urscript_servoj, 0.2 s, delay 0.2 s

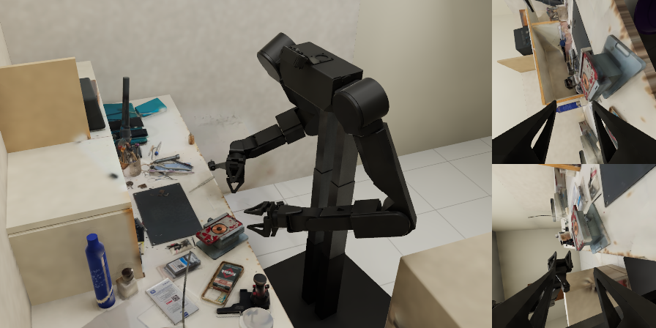R joints 31 6 -18 -95 -90 17 68, 305 -194 126, 56 79 -26, -15 -22 -96, 59. L joints -13 -23 -47 96 -92 6 -4, 352 -6 123, 68 -70 -22, -4 26 -96, 56. Torso joints 0. Base. Camera 1042 1135 1261, -42 -71 -56, -86 51 0
servoj([0.5362, 0.1004, -0.3184, -1.6625, -1.5648, 0.3040, 1.1954]) # right
rq_move(103) # right
servoj([-0.2186, -0.3989, -0.8248, 1.6726, -1.6089, 0.1102, -0.0754]) # left
rq_move(112) # left
set_torso([0.000])
set_base([0.000, 0.000, 0.0000])

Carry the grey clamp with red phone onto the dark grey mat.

rq_move(104) # right
rq_move(114) # left
set_base([0.018, 0.005, 0.0072])
